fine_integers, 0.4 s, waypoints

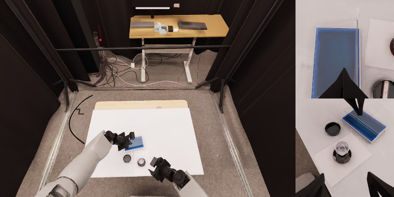R 326 45 118, 40 65 -64, 86 -52 1, 59. L 470 194 54, 10 -55 -83, -97 -24 4, 0. Base. Camera 161 60 1037, 57 2 -82, 2 -100 -1
32636,4464,11798,-22007,-12515,-10323,5890,46987,19382,5385,21164,-16401,6163,0,0,0,0

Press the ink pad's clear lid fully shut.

32640,4460,11797,-22008,-12515,-10323,6016,46105,19083,3183,21464,-16308,6618,0,0,0,2
